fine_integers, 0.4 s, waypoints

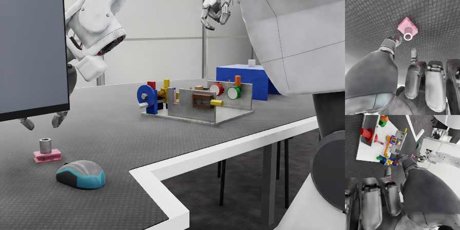R 460 -213 266, -51 41 -75, -85 -16 50, 26, tips -51 -79 195, -48 -112 195, -28 -79 94, -8 -80 88, 11 -86 81. L 330 514 73, -1 0 -100, 33 95 0, 34, tips -51 77 191, -49 121 192, -26 85 90, -5 87 85, 13 92 75. Camera -397 926 251, 67 -72 -20, -73 -68 0
45959,-21266,26623,20801,-19978,-10785,2576,-5107,-7914,19538,-4821,-11190,19508,-2813,-7878,9424,-754,-8028,8833,1133,-8634,8094,32991,51354,7254,-5172,-30931,26,3385,-5060,7743,19113,-4936,12132,19204,-2647,8460,9034,-496,8710,8465,1267,9230,7514

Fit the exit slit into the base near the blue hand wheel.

45960,-21260,26638,20785,-19988,-10803,2817,-5088,-7952,19525,-4812,-11165,19500,-2806,-7866,9438,-754,-8029,8833,1133,-8634,8094,32967,51243,3477,-5187,-30942,8,3668,-5050,7772,19105,-4918,12084,19193,-2647,8460,9035,-496,8710,8466,1267,9230,7514
